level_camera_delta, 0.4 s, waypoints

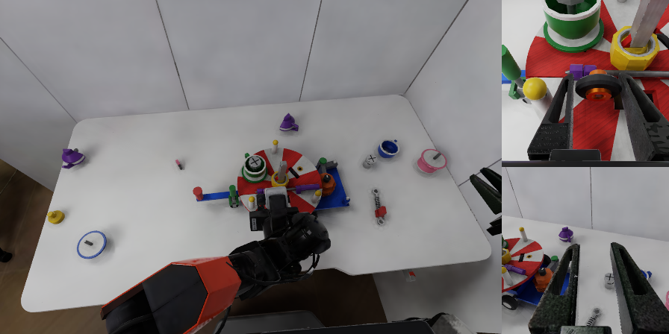R 408 398 214, -44 0 90, 90 1 44, 22. L 44 576 249, -11 38 92, 99 0 12, 34. Camera 688, 0 86 51, 100 0 0

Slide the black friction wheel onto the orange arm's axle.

R500500500500500500501 L513501503499501500486
